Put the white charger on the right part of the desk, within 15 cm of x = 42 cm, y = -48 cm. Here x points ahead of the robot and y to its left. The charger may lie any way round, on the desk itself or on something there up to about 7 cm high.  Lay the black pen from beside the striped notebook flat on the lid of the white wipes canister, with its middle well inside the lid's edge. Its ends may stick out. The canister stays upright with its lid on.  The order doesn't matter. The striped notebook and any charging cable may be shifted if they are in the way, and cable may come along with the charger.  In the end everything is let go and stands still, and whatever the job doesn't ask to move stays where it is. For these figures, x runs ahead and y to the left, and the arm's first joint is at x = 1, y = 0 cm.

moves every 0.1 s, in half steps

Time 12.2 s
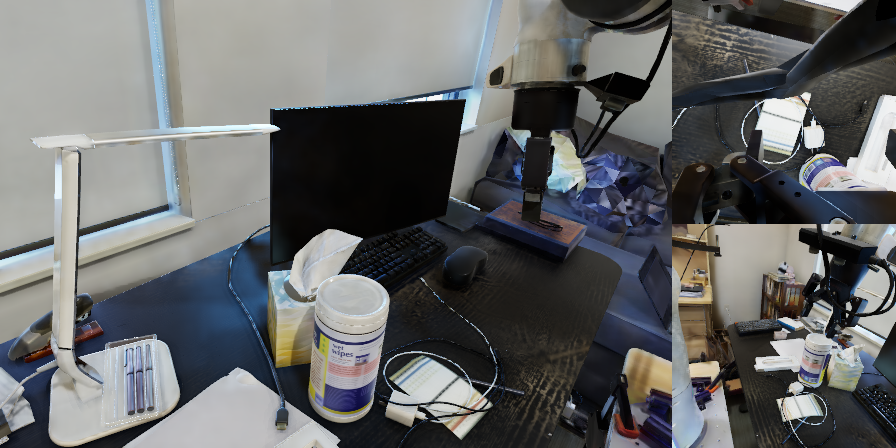C527 R574561379507596475453481414088e650462313

R506520501501498498495
R513542502502494496495
R523568503505490494488
R530588507507488490492
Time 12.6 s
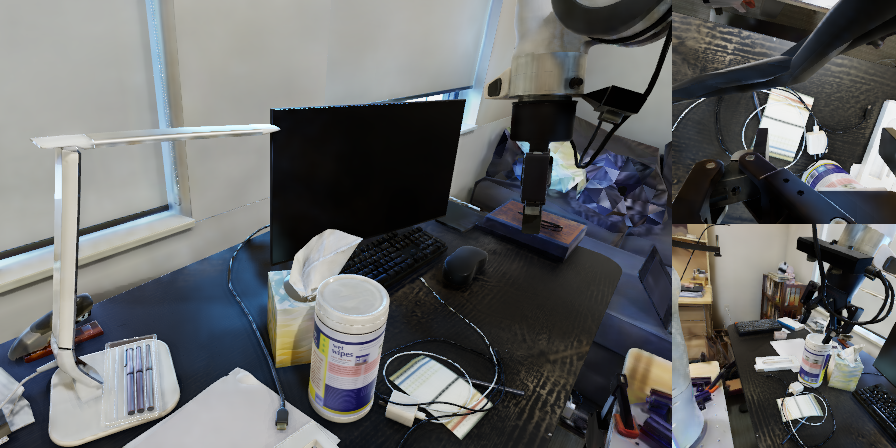C527 R576566379510596475454482413077e649462314

R532590508509486491494
R531592509509486491491
R533594510509484491491
R533592510509484491494
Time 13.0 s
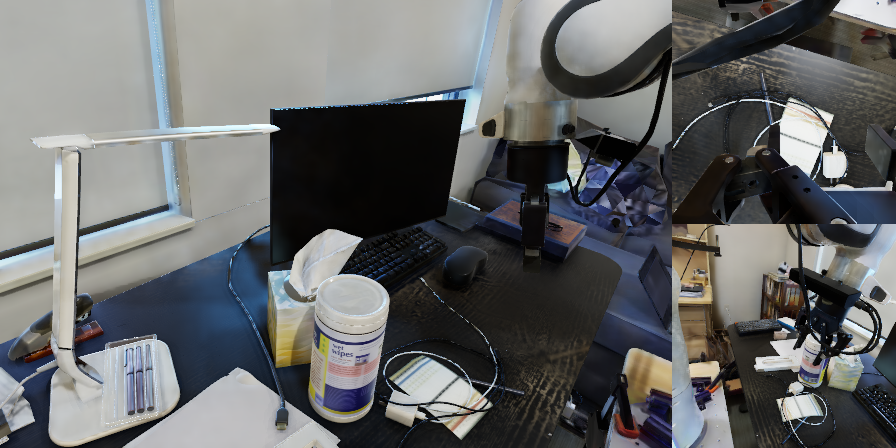C527 R580580379516596479458487410065e645461317

R535594511509484491492
R535596511509484491491
R535594511509484491494
R535594511507484490491
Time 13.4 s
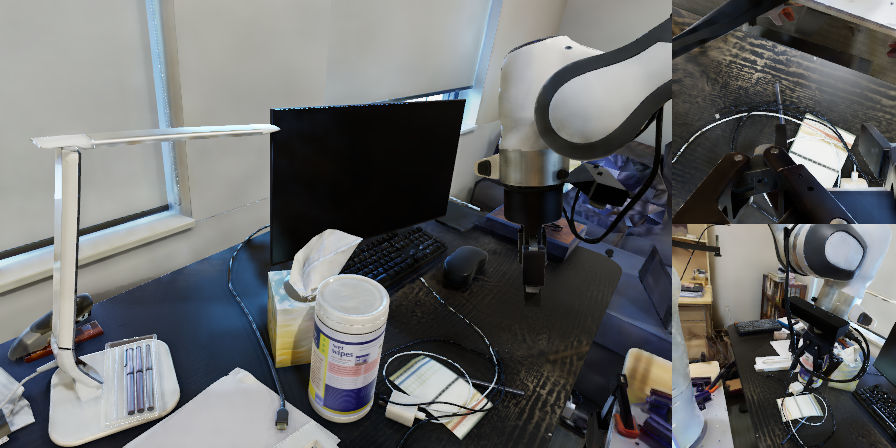C527 R584593379521596483463492407055e640460321

R537596512507484490491
R535594511507484490493
R532596512506484492494
R530598511506486492493
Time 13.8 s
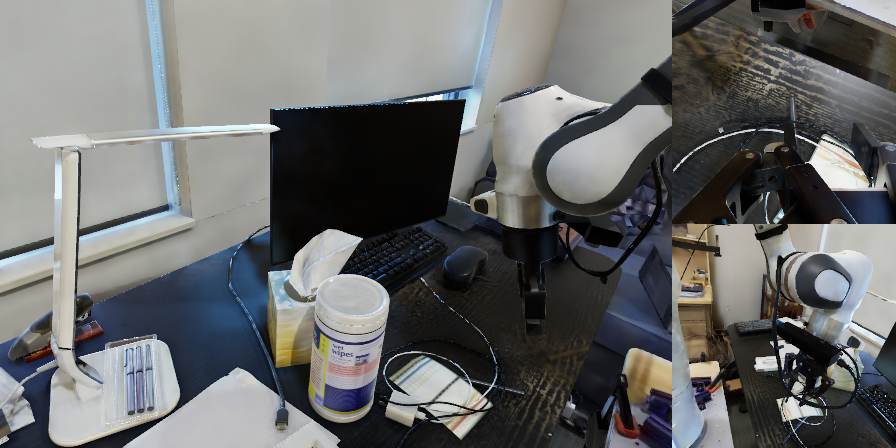C527 R589607380526596488470496405043e631460327

R529596510506488492500
R520590508505492494500
R514580507505496496500
R507568508
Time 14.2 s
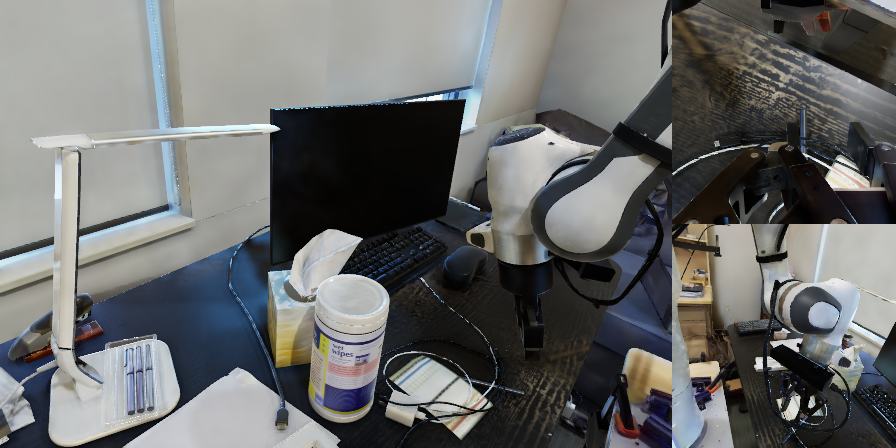C527 R591618380529595490474498403040e622462335

R505554507
R503544508
R499530511
R498524513
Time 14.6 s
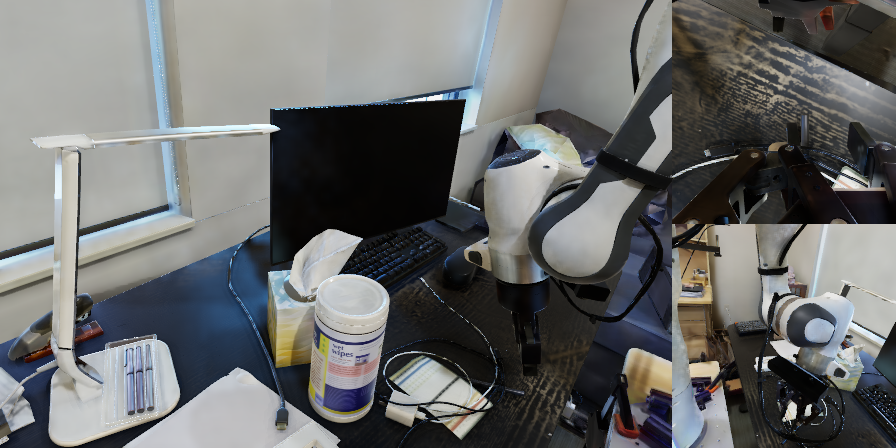C527 R592626380530595490475498403040e614464340

R497520514
R497520514
R498520513
R498522513
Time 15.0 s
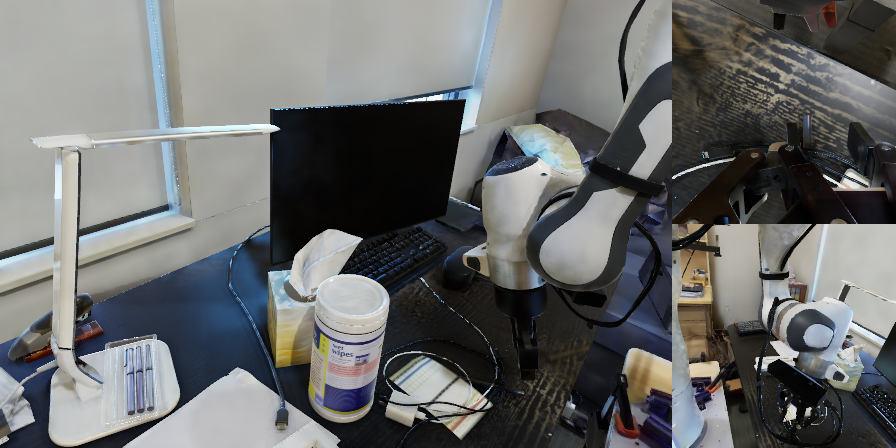C527 R592629380530595490475498403040e612465343

R498518513
R496514512
R496508512
R496504512
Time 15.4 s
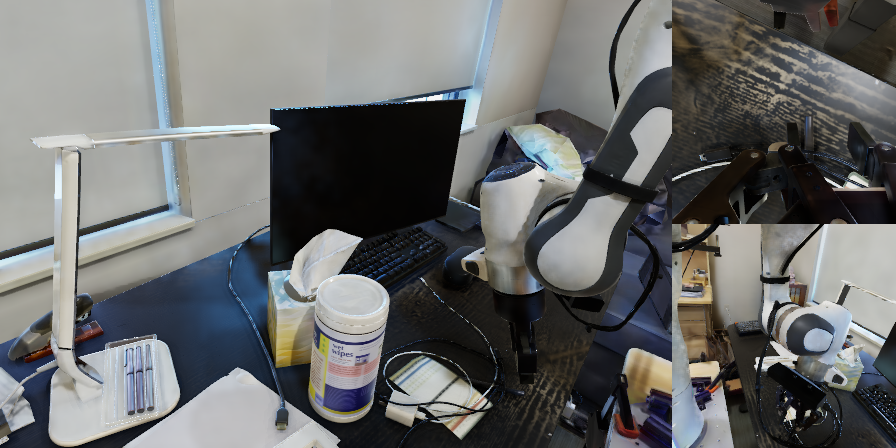C527 R592630380530595490475498403040e610466344

R496502512
R496500512
R498500508
R497500505
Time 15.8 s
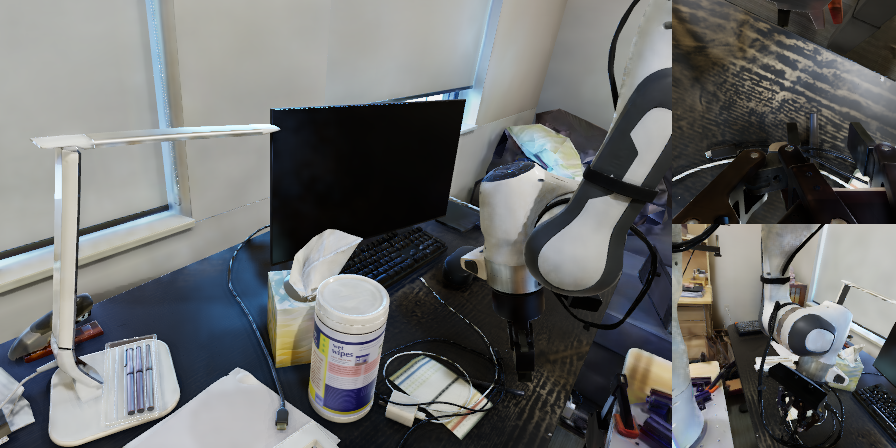C527 R592630381530595491474499403040e610466344

R499502502
hold
hold
hold
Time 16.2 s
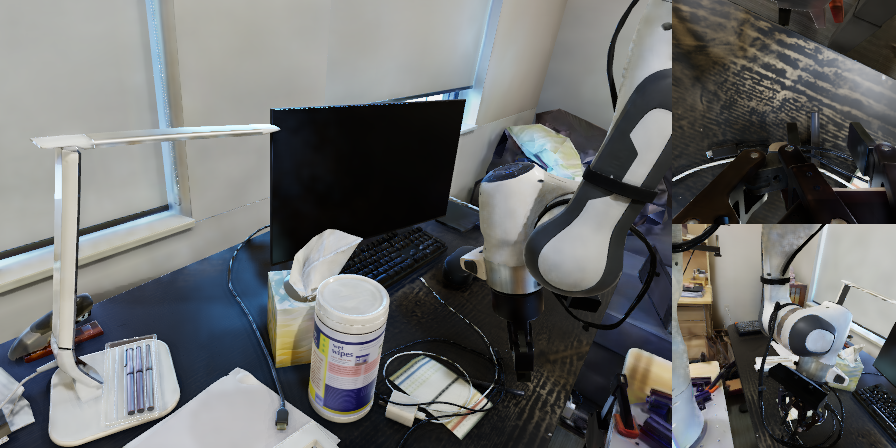C527 R592631381530595492474500403040e609467345

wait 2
R498522499500498500492
R497544496500498500492
R498562495500498500490
R500572496499498497495
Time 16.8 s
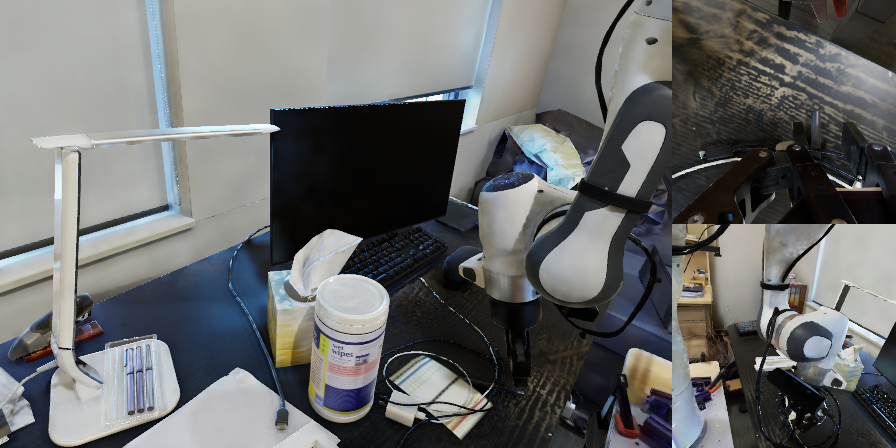C527 R592635381529595492475500403029e606469348

R501564498499498497495
R499554502
R498534504501498498494
R496518503501500498494
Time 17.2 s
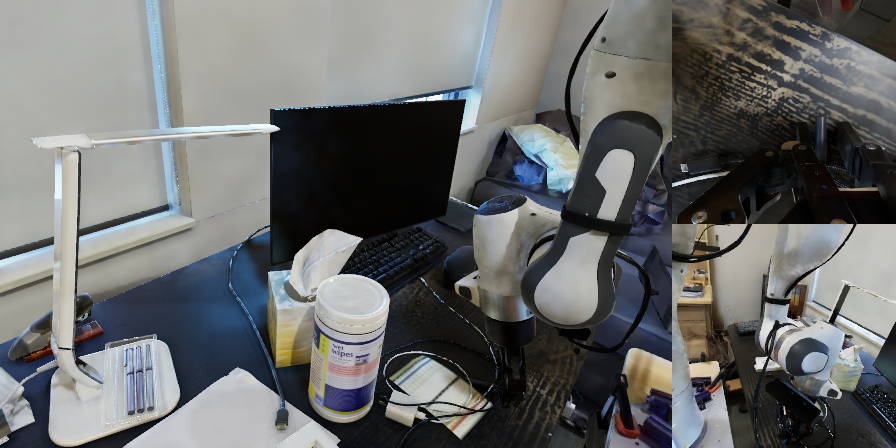C527 R592643381530595492475500403023e599474353

R496506503
R498506499
R498506499
R498506499
R498504499
R498504499
R500504500
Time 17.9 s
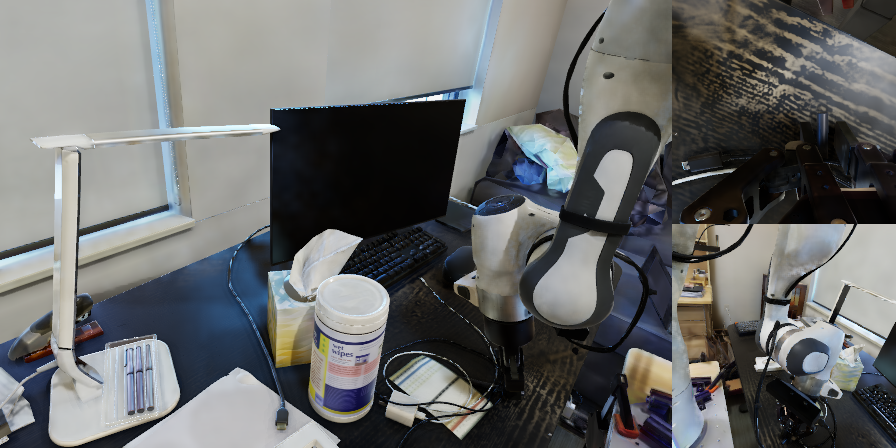C527 R591643381530595492475500403021e599474353

R500504500
R501504498498498499479
R501504498498498499479
R501506498498498499482
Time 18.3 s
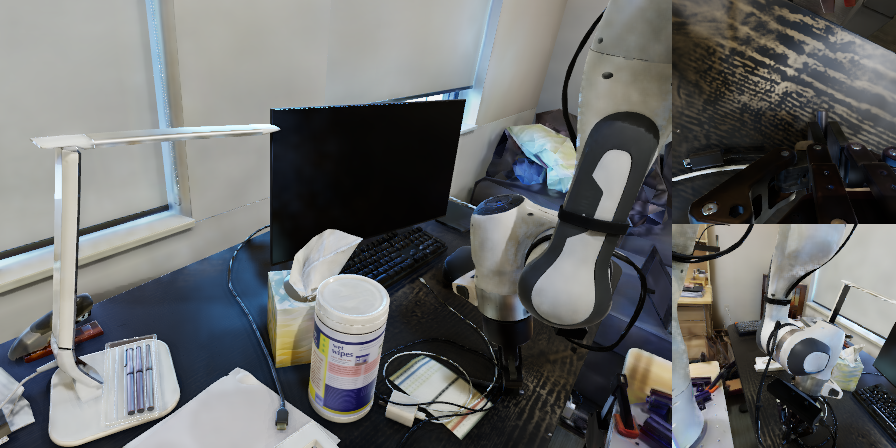C527 R591643381530595493475500403009e598474353

R505506496498500499491
R505504496498500499491
R505504496498500499491
R505504496
R505504496
R505504496
R505504496
R525494490497500496491
R547482484498500495491
R574458478494500481491
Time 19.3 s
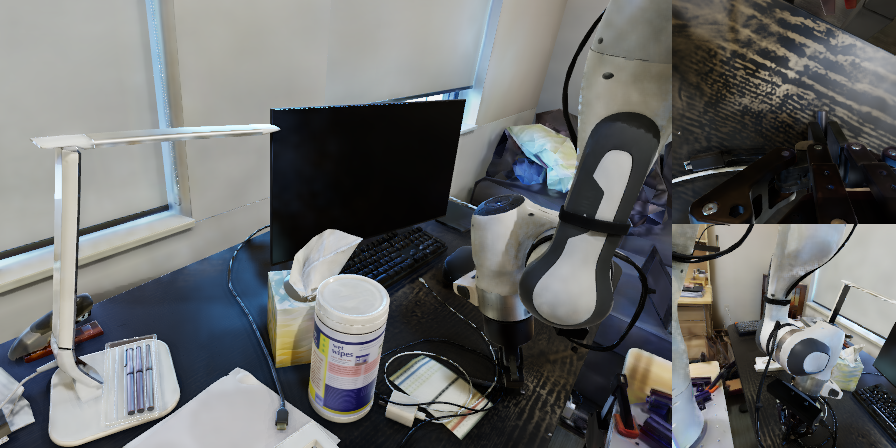C527 R592643381530595493475500403009e598474353

R599436470491500469491
R597414469489500461491
R583400470489500456491
R569394475490502454491
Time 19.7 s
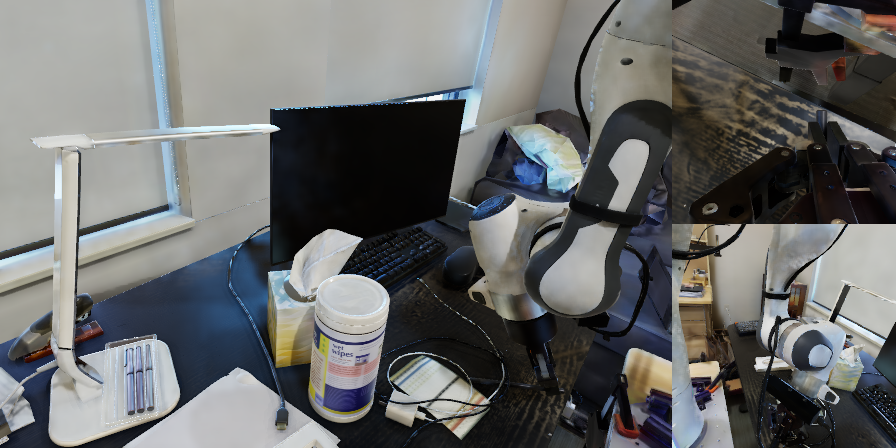C527 R607635377550585487476499403009e601471350

R561394482490502454491
R559394485491502452491
R561396486491500452491
R544376489492502467491
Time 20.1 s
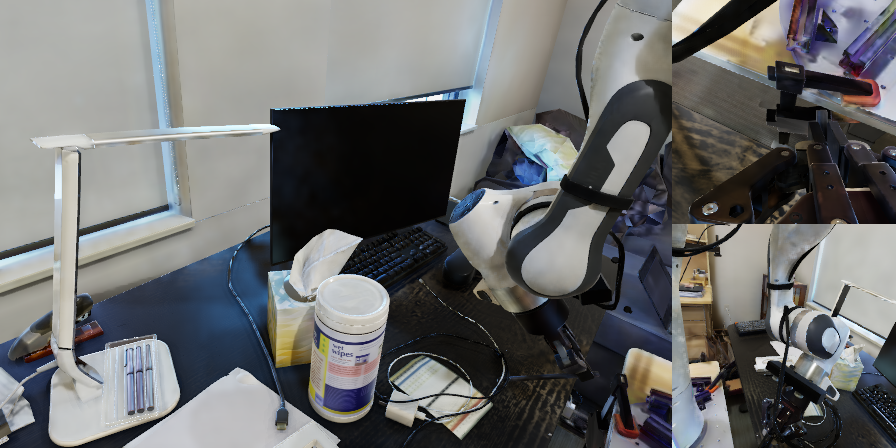C527 R615623375569570482476500403009e604469345

R526358493497502480491
R491346500503508504491
R467340503507512522491
R462360499506512528491
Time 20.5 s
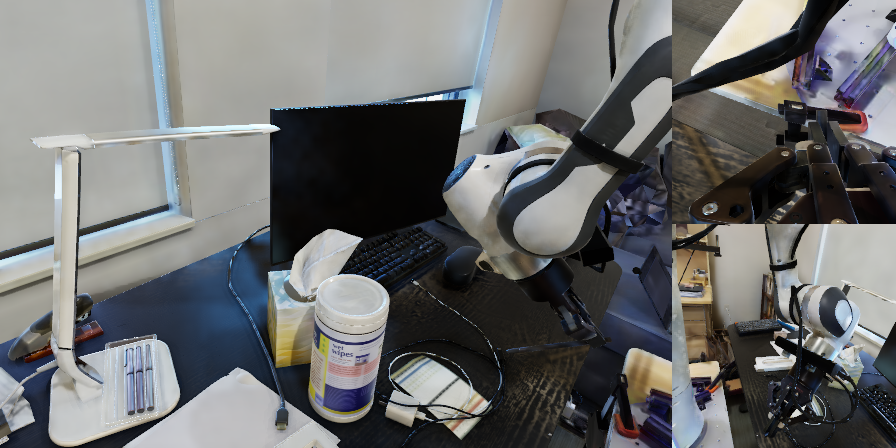C527 R614609377573566482474503403009e612464340

R467384490502512530491
R485424481497510523491
R501454476494506515491
R512476472491504509491
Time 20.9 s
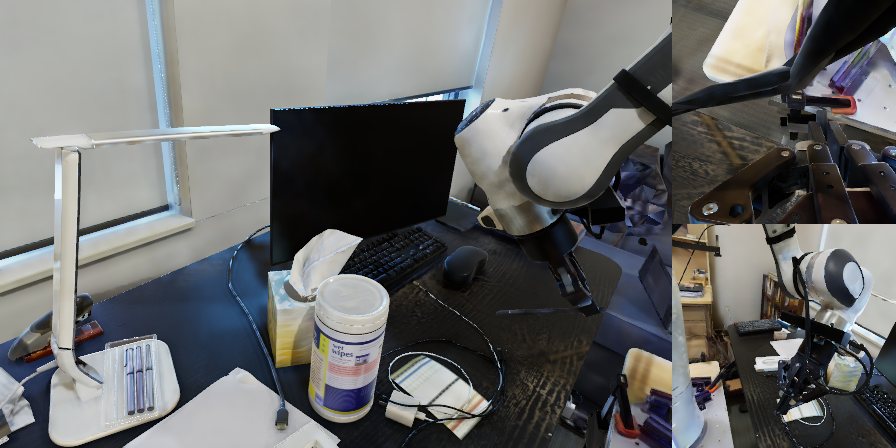C527 R609596379565575484470505405009e627461331

R516486470490502506491
R515488472488502505491
R514486473490502506491
R510486480493502505491
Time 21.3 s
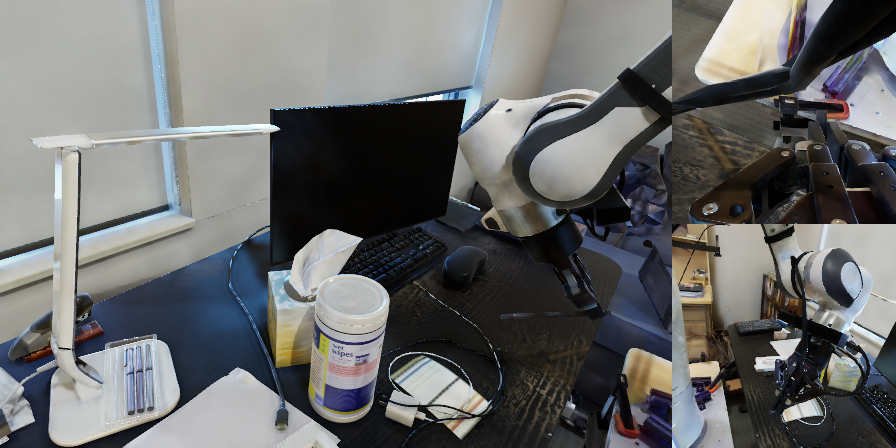C527 R610596377564574481469502405009e628460330

R507488486495502504491
R504490493
R502494496
hold
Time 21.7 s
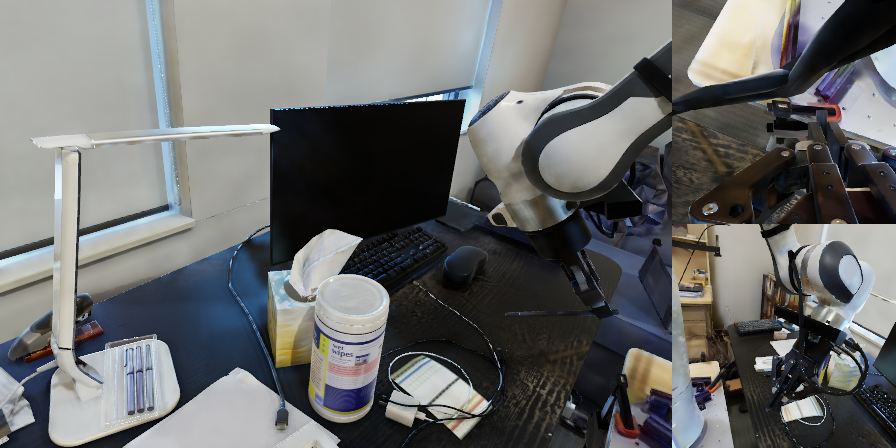C527 R611594376562576479469500405009e631460328

hold
R499504502
R498504504
R498504504
R498504504
R498504504
R498504504
R498502504
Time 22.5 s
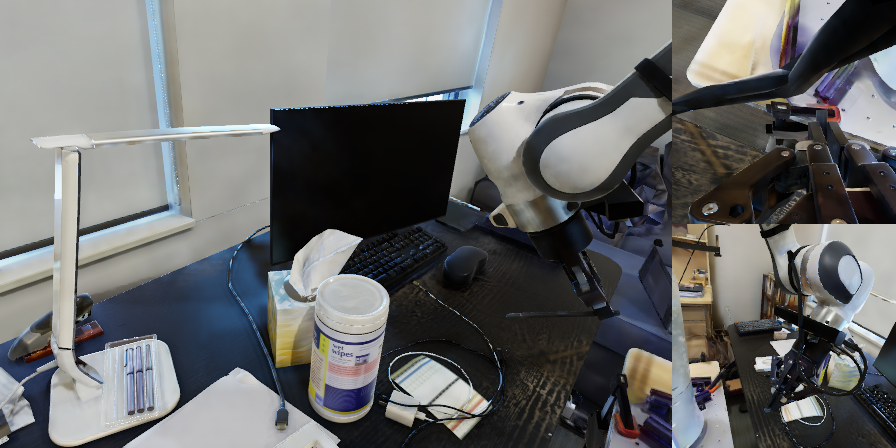C527 R611594375563575479469500405009e631460328

R495502504
R495500504
R495500506
R495500504
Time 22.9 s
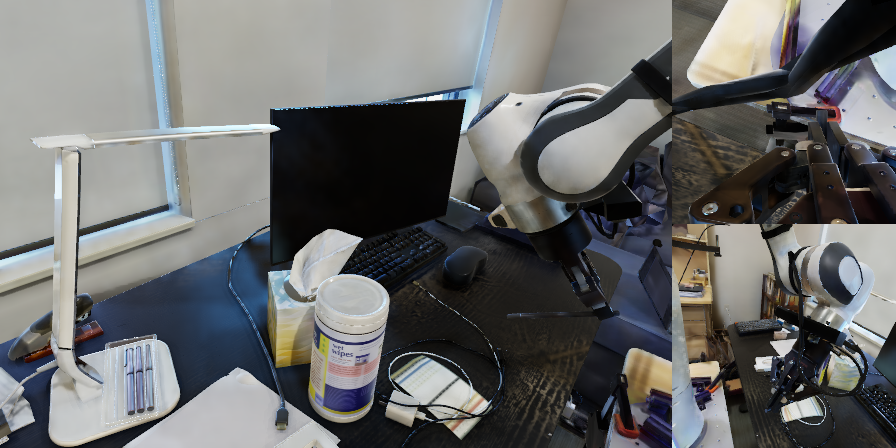C527 R611594375563575479469500405009e631460329

R496500503
hold
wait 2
R478488495503504504491
R457476491504508506491
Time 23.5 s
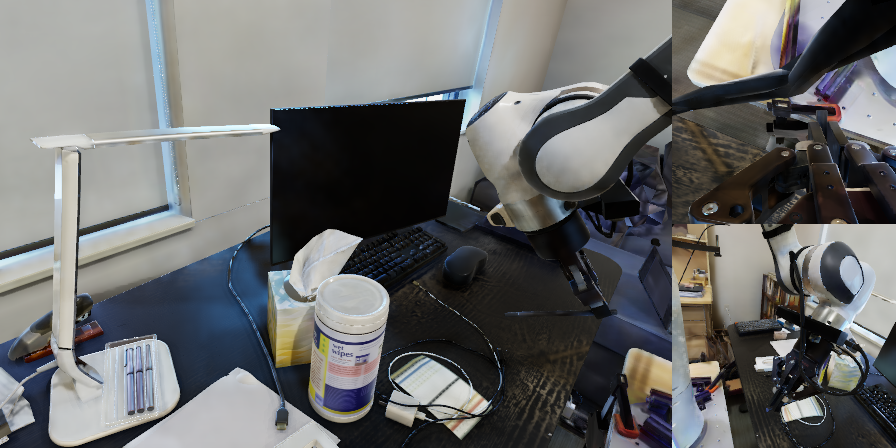C527 R609594376562576479468500405009e630460329

R421454487507514508491
R397432481510520512491
R396426478511522510491
R404426477509520509491
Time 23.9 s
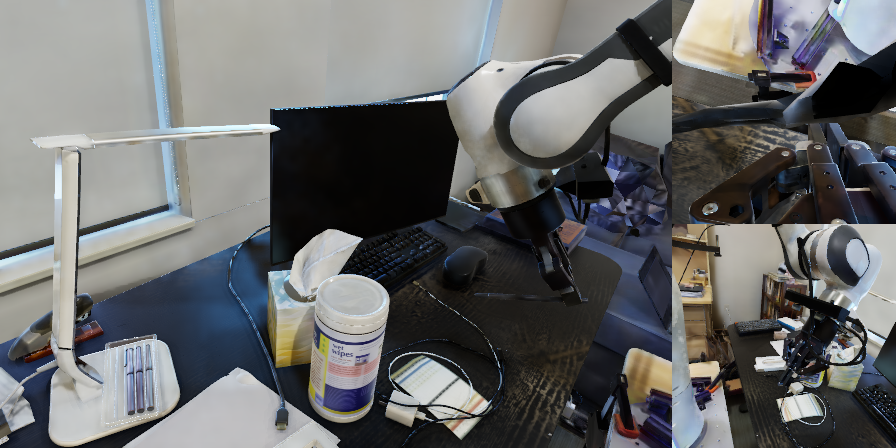C527 R594587374555580477460501408009e630460328

R416432479509520509491
R446450483506516505491
R446458483506516505491
R439464480506518505491
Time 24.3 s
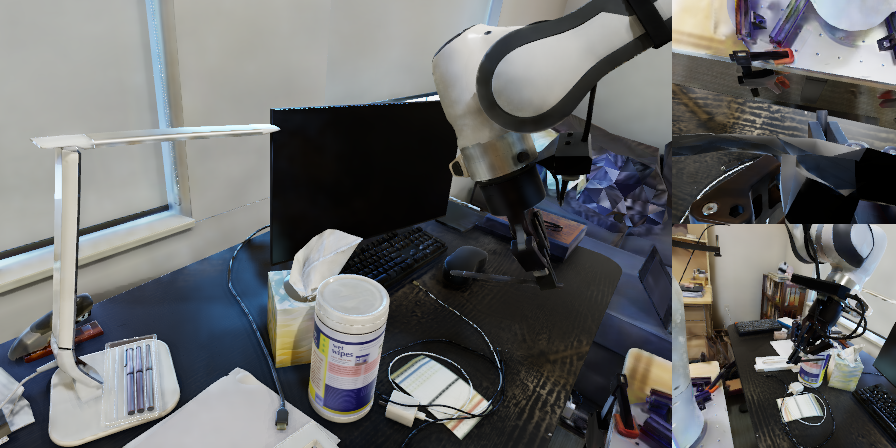C527 R584581373550583476454501411009e631460327

R424462477506518505491
R442468481505514503491
R437476483505514503491
R430484482505518503491
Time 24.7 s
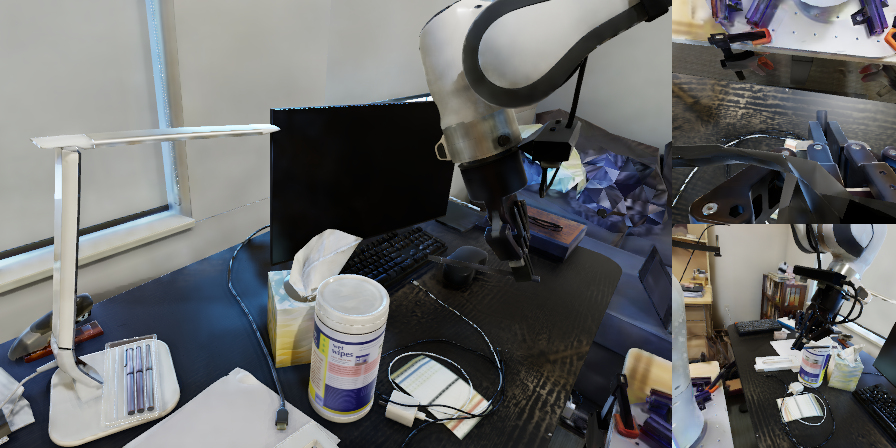C527 R573577370543587475448502415009e630460326

R417488482504520505491
R435494487504516502491
R429502490505514503491
R421508491507516504491
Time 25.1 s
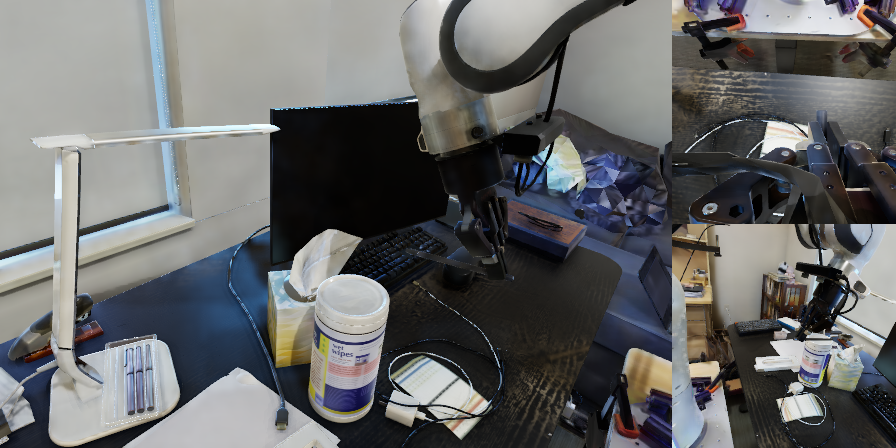C527 R563576368539588473441501419009e626460328

R409512489508518506491
R428510492506514505491
R426512491506516505491
R420514490506516505491
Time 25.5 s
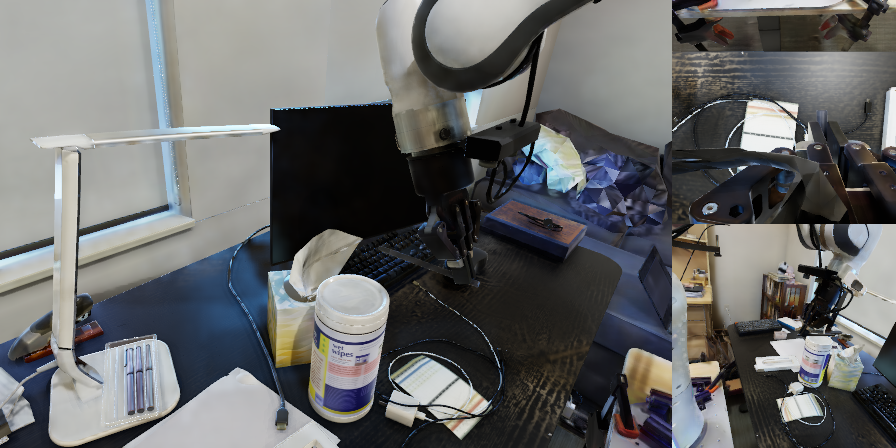C527 R550577366533591473435501424009e620461329

R409516489508518506491
R429512490506514505491
R424514490506516505491
R420516490506518505491
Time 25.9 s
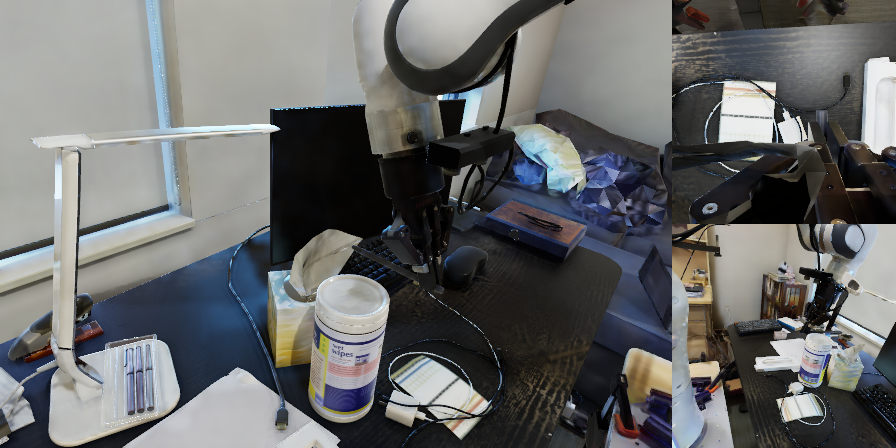C527 R539579364527592473430500429009e615462331

R415516490508518506491
R429512493506514505491
R446524495505510503491
R463534497504510502491
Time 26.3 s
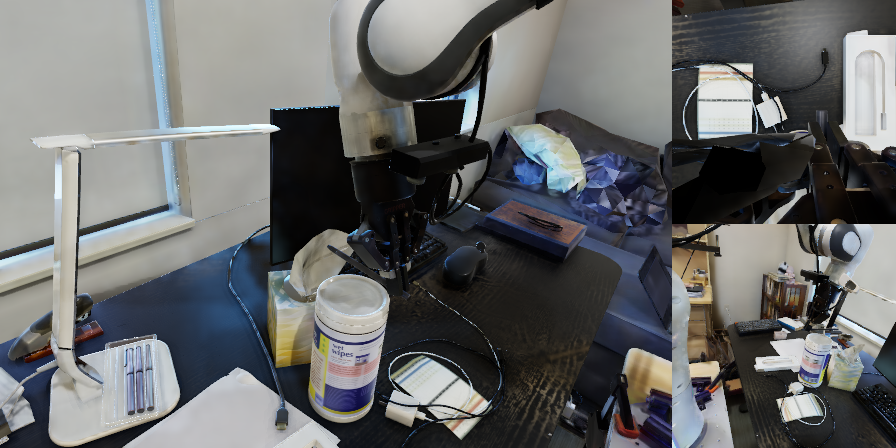C527 R529582362523594474426500433009e610464332

R471538499502508501491
R479538498502508501491
R482526500502506501491
R489522499
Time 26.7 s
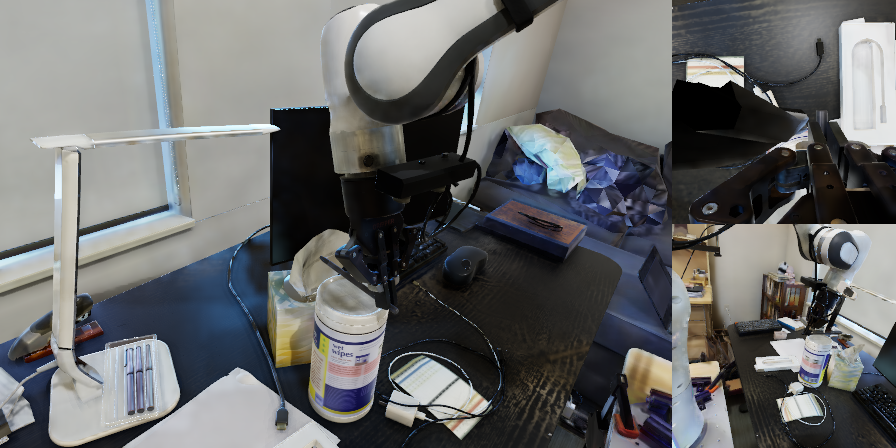C527 R526587362522594474425499434009e606465333

R491518500
R494518499
R496518498
R496520498
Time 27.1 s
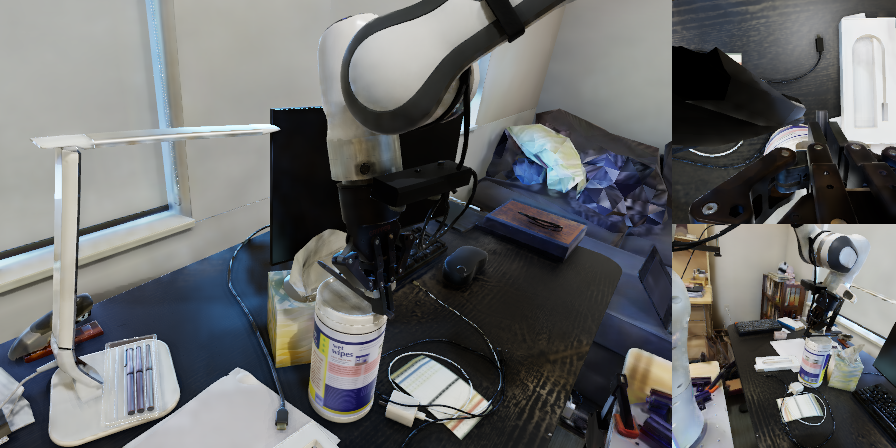C527 R525589362522594474424499434009e605465334

R499518497
R499514497
R500508496
R500504496
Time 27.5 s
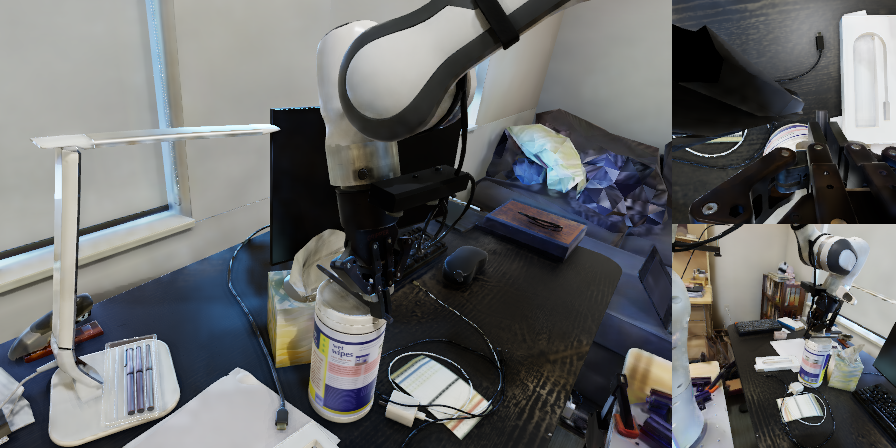C527 R525591362522594474424500435009e604466334

R502506496
R502506496
R502506496
R502506496
R502506496
R502506496
R504506497
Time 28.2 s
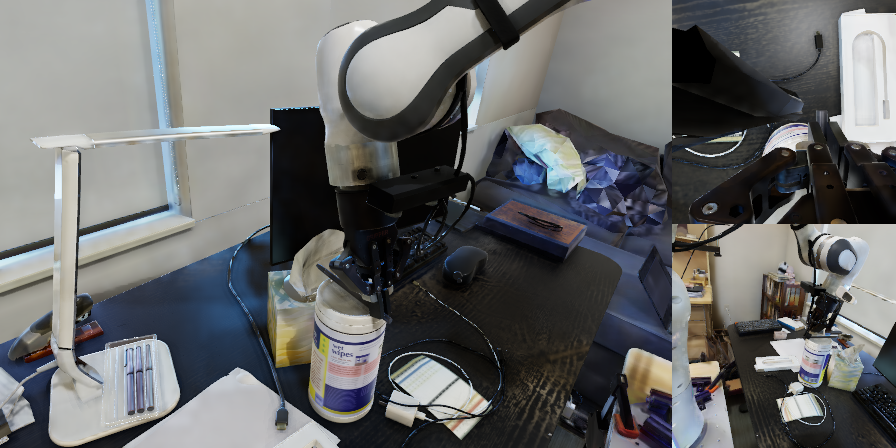C527 R525591362521594474424500435009e604466334

R504504497
R504504497
R504504497
R504504497500500500523
R504504497500500500523
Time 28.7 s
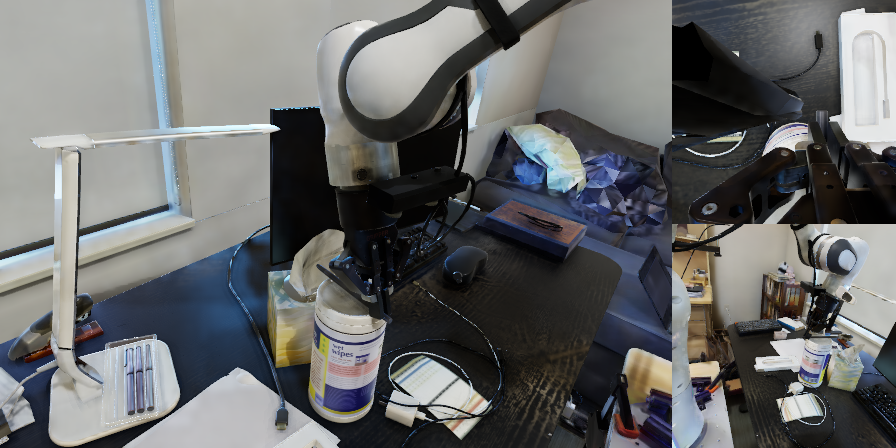C527 R524591362521594474424499435014e604466334

R504504497500500500522
R508504502501500498513
R511504505
R510502507
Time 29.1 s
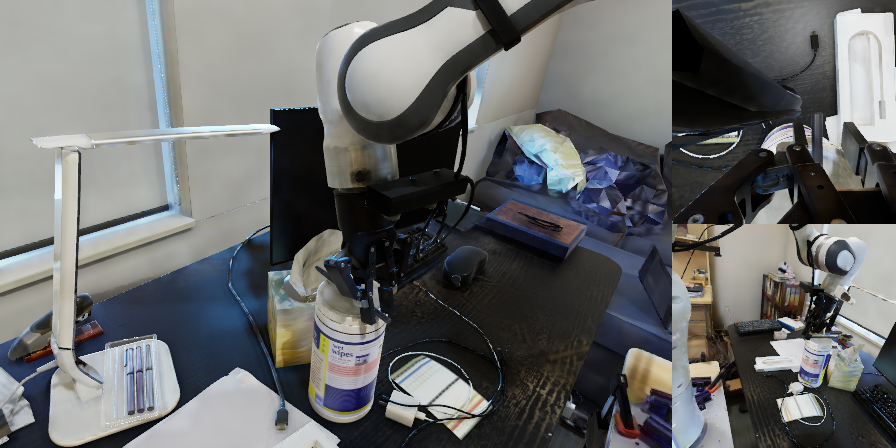C527 R524591361521594474423499436032e603466334

R510502507
R510502507
R508502506
R504500509
R500494509
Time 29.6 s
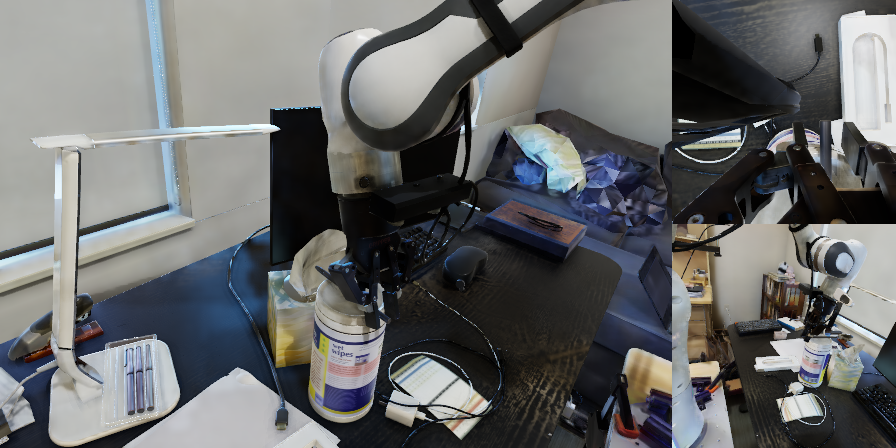C527 R526593361521594474423500436032e604466334

R496490507
R510486489507492508500
R524484472511486514500
R542484449518478523500
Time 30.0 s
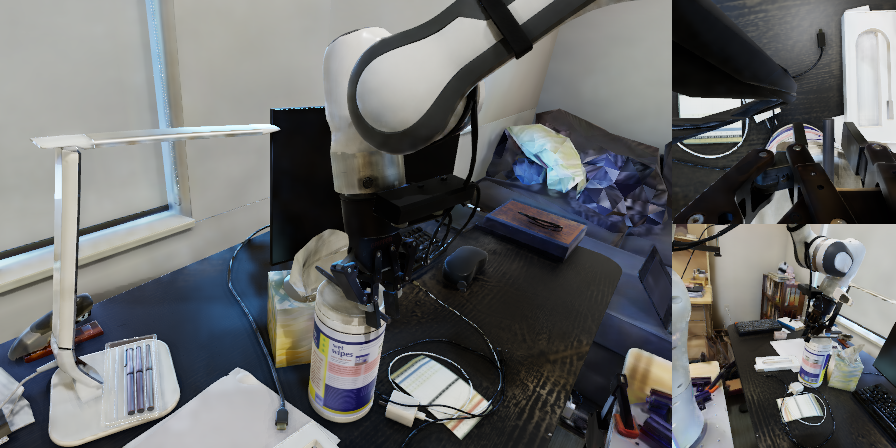C527 R526593361519596478424500434032e606465332

R560482432523472530500
R570500442525468535506
R576516461525468535506
R577540490525468535512
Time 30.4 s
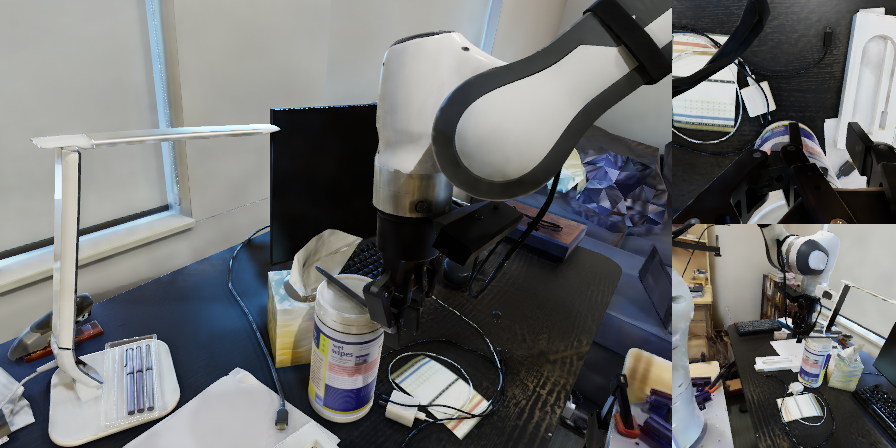C527 R532595355506599492434498425039e619461326

R571558512523468534508
R554548514517476524505
R549552523517476524507
R542556533520476526507
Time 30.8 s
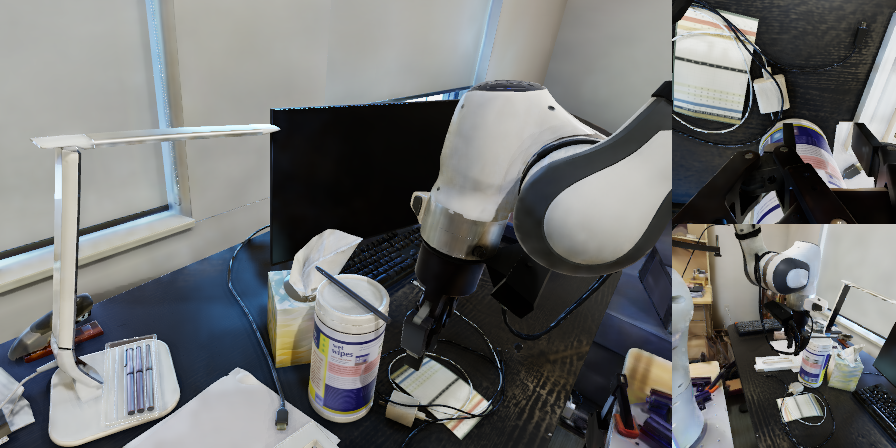C527 R539603357492600502444497417050e624460325

R533544528516480522507
R535558527515480519507
R529568531517478520507
R525568531516480517505
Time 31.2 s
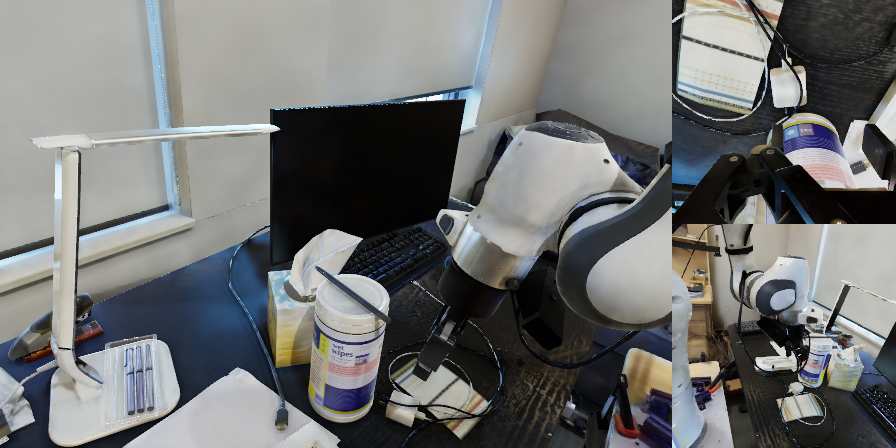C527 R544611361478597509452498412060e620461328

R517576524511484510500
R504574518506488505500
R494568517504494502500
R489562517
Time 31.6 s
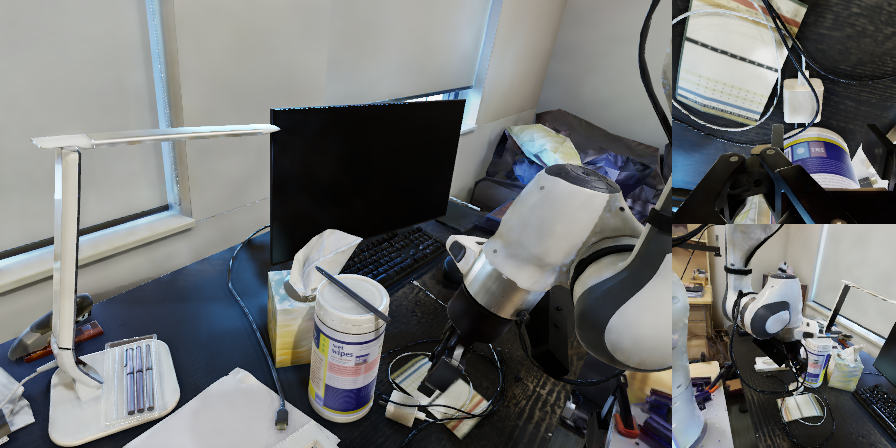C527 R546620363474596512457499410060e608465334

R485552517502498501500
R482538518
R485532517
R486528515
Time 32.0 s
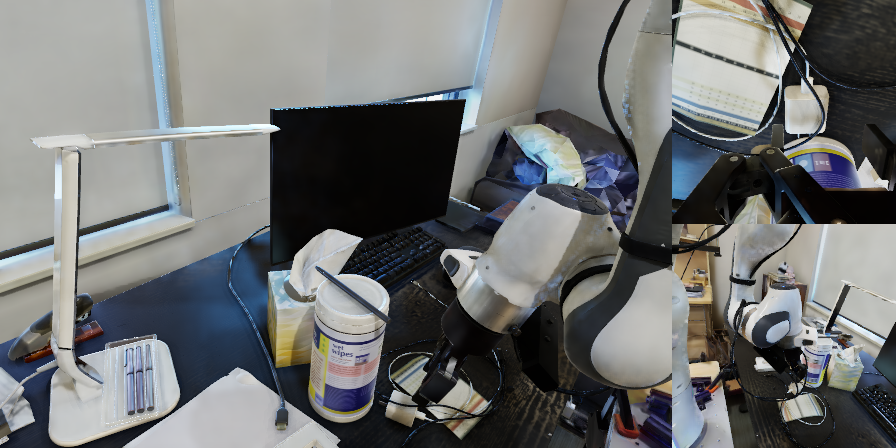C527 R545625364473596512458499409060e599468337

R486526515
R486526513
R486526513
R487524511
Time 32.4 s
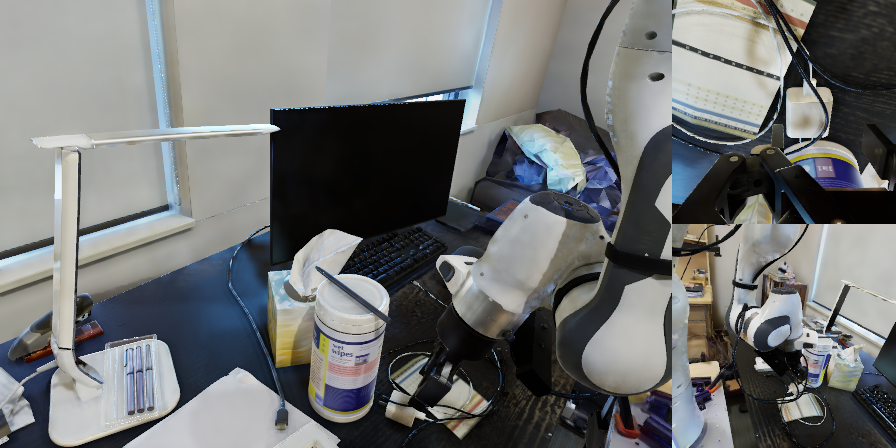C527 R544628364473596512458499409060e596470339

R490520511
R490514511
R491510509
R491506509
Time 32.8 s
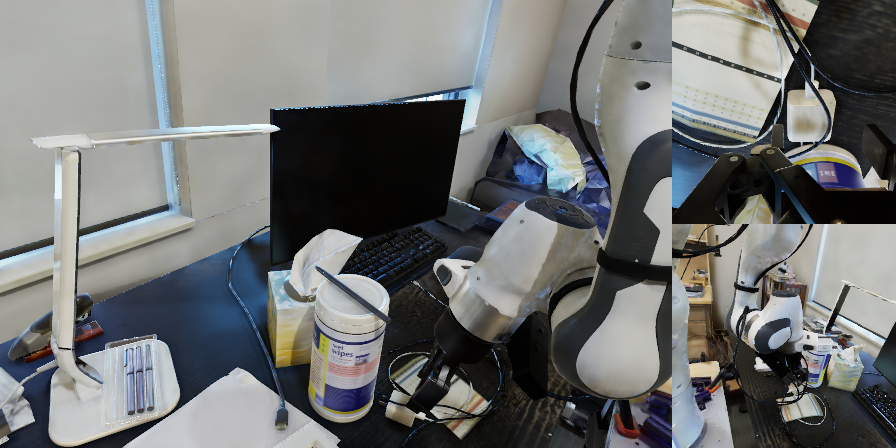C527 R544629365473596512458500409060e594472339

R492504507
R492504507
R495504506
R497504505
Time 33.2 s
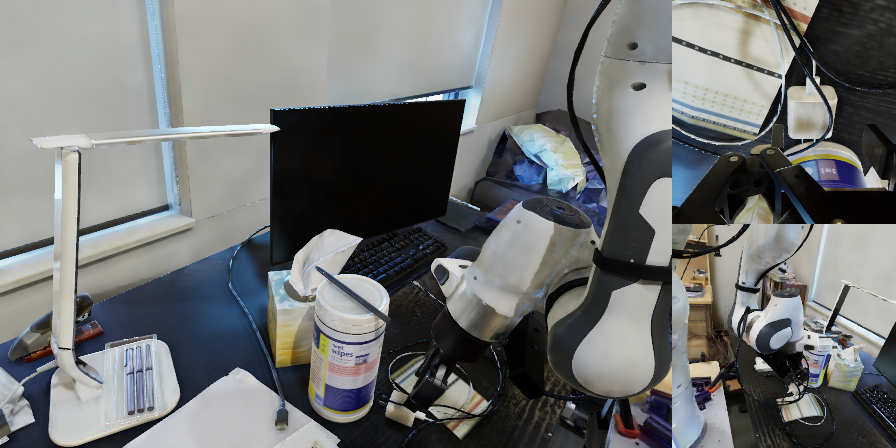C527 R543630365473596512458500409060e593472340

R498504504
hold
hold
hold
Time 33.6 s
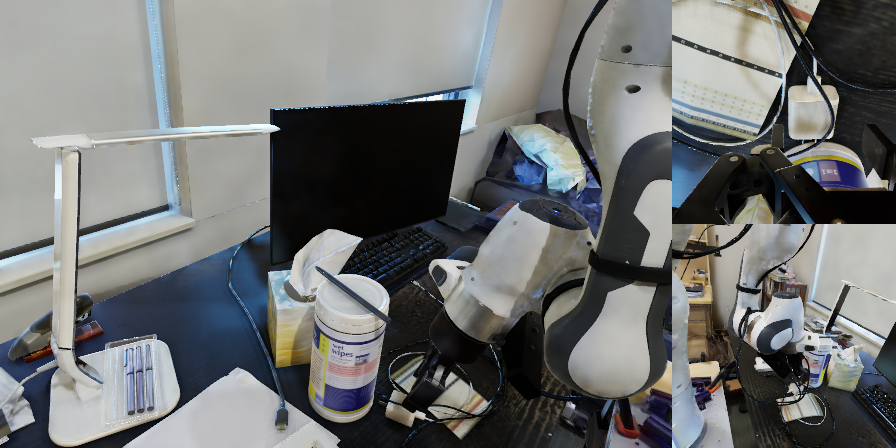C527 R542630366473596512458500409060e592473340

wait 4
R495518504499498497500
R489538508498498495500
R486556511498498495500
R482570509
R481566506
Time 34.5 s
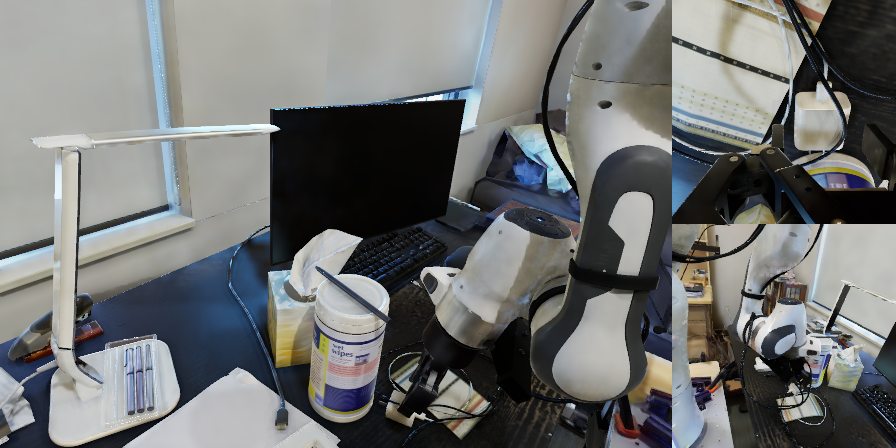C527 R541636367476596511459500409060e587477343

R482558504
R486540502498500499495
R489524499499500502495
R491510500
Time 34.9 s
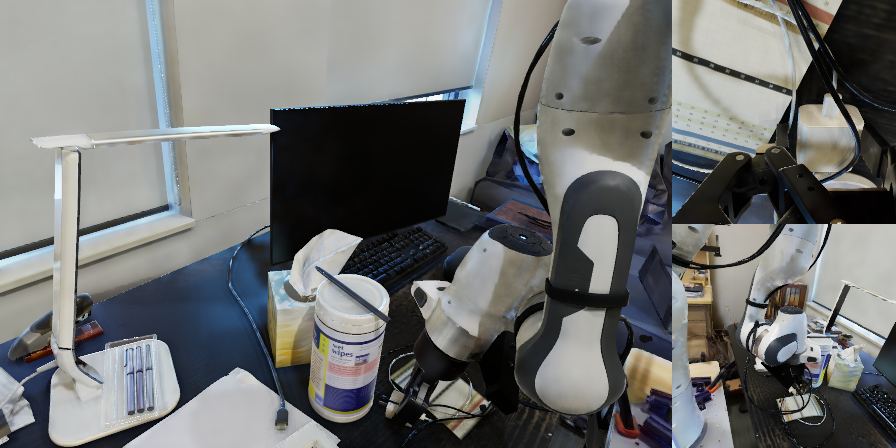C527 R540642368477597511459500409055e582482345

R493502496
R495500497
R496500495
R497500496
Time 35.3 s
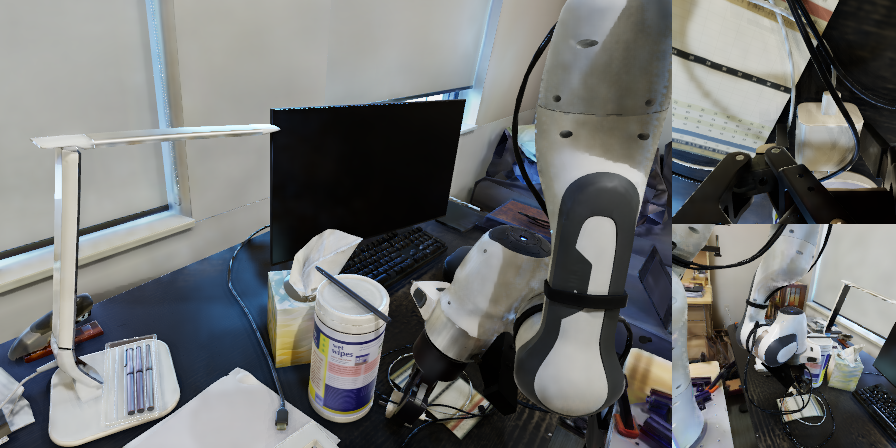C527 R540642368476596511459500409055e581482346

hold
hold
hold
R500502500500500500460
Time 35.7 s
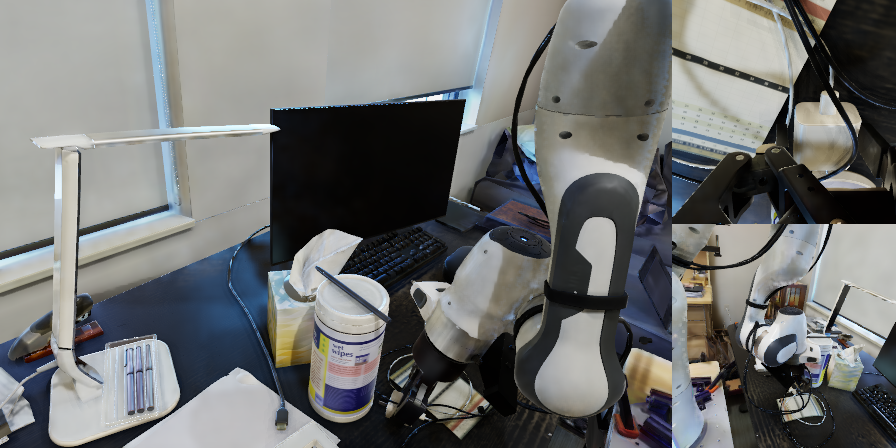C527 R539642367475596511459500409053e581482346

R500500500500500500460
R500500500501500498460
R500500500501500498460
R500500500501500498460
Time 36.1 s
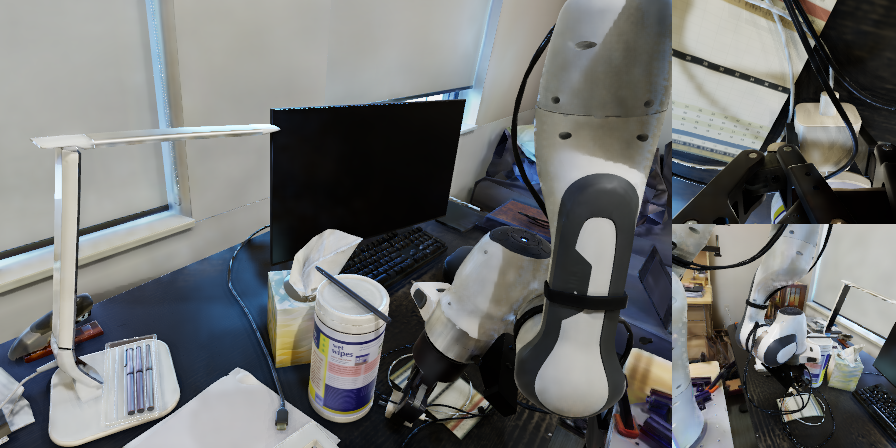C527 R540642367475596511459500409042e581483346

R500500500501500498460
hold
hold
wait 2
R507480499
